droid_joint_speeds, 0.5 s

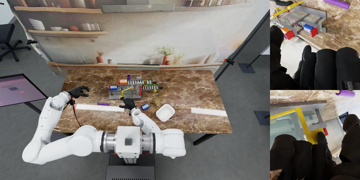R joints -87 -75 43 -92 -55 9 -12, 407 98 109, 10 92 -37, -99 6 -13, 45, tips -4 -111 212, 8 -174 198, -24 -127 100, -12 -128 91, 9 -120 81. L joints 131 -23 -127 -105 -19 -1 -33, 397 358 269, 2 -89 -45, 88 23 -42, 52, tips -39 112 206, -24 173 201, -28 125 101, -16 123 93, 2 118 87. Camera -164 -33 1264, 53 1 -85, 3 -100 0

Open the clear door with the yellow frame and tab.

[0.04, -0.04, 0.00, 0.07, 0.00, -0.02, -0.04, 0.54, 0.000, 0.000, 0.000, 0.000, 0.000, 0.000, 0.000, 0.000, 0.000, 0.000, 0.000, 0.000, 0.000, 0.000, 0.000, 0.00, 0.00, 0.00, 0.00, 0.00, 0.00, 0.00, 0.49, 0.000, 0.000, 0.000, 0.000, 0.000, 0.000, 0.000, 0.000, 0.000, 0.000, 0.000, 0.000, 0.000, 0.000, 0.000]
